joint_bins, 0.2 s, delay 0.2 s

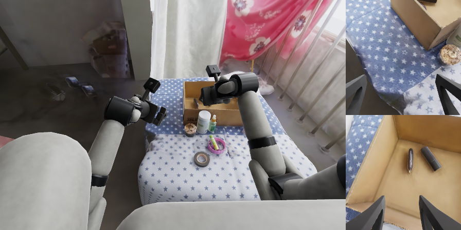R joints -6 2 -9 -116 7 77 -3, 610 -89 143, 64 24 -73, 27 -96 -7, 40. L joints 6 23 -8 -136 -7 68 -36, 545 118 135, 61 -41 -67, -57 -82 -2, 89. Torso joints 317. Base. Camera 65 62 597, 70 -2 -71, -2 -100 1

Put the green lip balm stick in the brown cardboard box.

145 137 119 101 124 134 138 117 128 128 128 128 128 128 128 253 128 128 128 128
